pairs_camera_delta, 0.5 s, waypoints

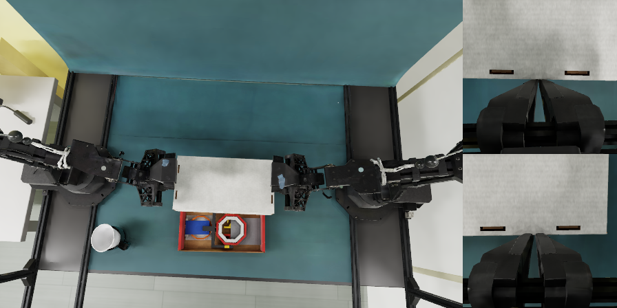R 133 92 876, -49 19 85, 5 -97 25, 0. L -172 81 873, 49 22 85, -1 97 -24, 0. Camera 1026, 0 -24 -97

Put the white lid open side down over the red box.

R: position x=-12 y=+67 z=-8 rotation rx=+0.8 ry=-3.7 rz=-1.0 | L: position x=+5 y=+67 z=-8 rotation rx=+0.5 ry=+3.6 rz=-0.1
